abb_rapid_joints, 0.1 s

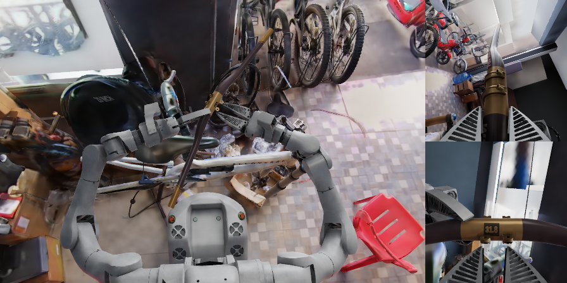R joints -71 -50 0 -117 49 -28 40, 583 -56 1483, 50 86 -6, 86 -49 13, 28. L joints 56 48 13 -105 -149 50 24, 558 8 1504, 40 -91 -8, -27 -20 94, 35. Camera 18 7 2434, 42 -2 -91, -3 -100 1
T_ROB_R: MoveAbsJ [-71.2,-49.6,0.2,-116.7,49.0,-27.6,40.3], vmax, fine, tool0;
T_ROB_R: g_MoveTo 28.2;
T_ROB_L: MoveAbsJ [56.0,48.3,13.4,-104.8,-148.5,49.5,23.8], vmax, fine, tool0;
T_ROB_L: g_MoveTo 35.2;

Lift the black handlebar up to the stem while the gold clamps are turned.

T_ROB_R: MoveAbsJ [-63.3,-55.0,0.6,-120.9,53.6,-41.5,37.6], vmax, fine, tool0;
T_ROB_R: g_MoveTo 27.6;
T_ROB_L: g_MoveTo 0.0;
